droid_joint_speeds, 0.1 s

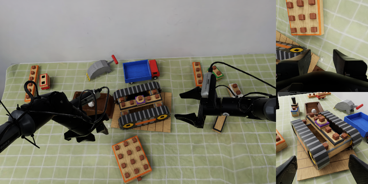R joints -3 110 -47 -89 -63 38, 341 -113 106, 26 88 -41, 96 -28 0, 77. L joints -12 88 -49 -25 51 -18, 249 160 93, 3 -33 -94, -33 89 -32, 43. Camera 13 -3 711, 54 5 -84, 1 -100 -5

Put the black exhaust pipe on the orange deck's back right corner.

[0.00, 0.00, 0.00, 0.00, 0.00, 0.00, 0.23, 0.27, 0.00, 0.03, -0.17, 0.03, -0.31, 0.57]
